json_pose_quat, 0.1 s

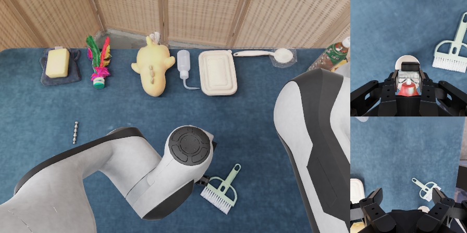R 434 -288 306, 0 0 -100, -99 -13 0, 85. L 331 -49 117, -1 -1 -100, -32 -95 1, 32. Camera 233 -34 834, 35 4 -93, 12 -99 0
{"right": {"position": [0.434, -0.288, 0.306], "rotation": [0.002, 0.752, -0.660, 0.001], "gripper": 0.085}, "left": {"position": [0.331, -0.049, 0.117], "rotation": [0.005, 0.987, -0.163, -0.005], "gripper": 0.032}}

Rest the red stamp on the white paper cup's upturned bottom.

{"left": {"position": [0.326, -0.042, 0.119], "rotation": [0.000, 0.989, -0.150, -0.002], "gripper": 0.000}}
